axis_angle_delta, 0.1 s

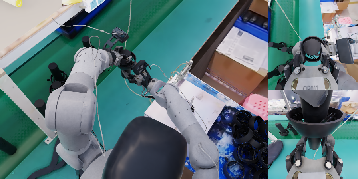R 434 376 269, 2 100 0, 100 -2 0, 48. L 439 380 361, 82 -4 -58, -5 -100 0, 52. Camera -63 -61 1164, 41 32 -86, 62 -79 0

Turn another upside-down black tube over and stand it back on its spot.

right position: -0.3 0.1 0.0; rotation: -0.07 0.05 1.00 0.4; gripper: 0.6
left position: 0.0 -0.2 0.0; rotation: -0.53 -0.23 -0.82 0.2; gripper: 7.4
